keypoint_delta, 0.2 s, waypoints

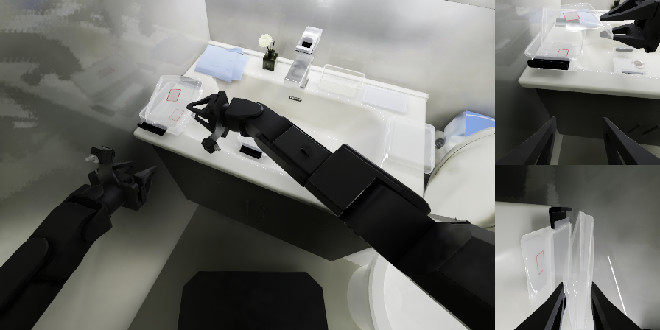R -137 417 402, -93 16 33, -17 -99 1, 26. L -239 442 247, 27 43 86, 95 0 -30, 49. Base. Camera 510, 0 86 50, 100 0 0

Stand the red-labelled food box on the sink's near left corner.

R491499501496472503505524502 L501497500505499499496499501 B500500500
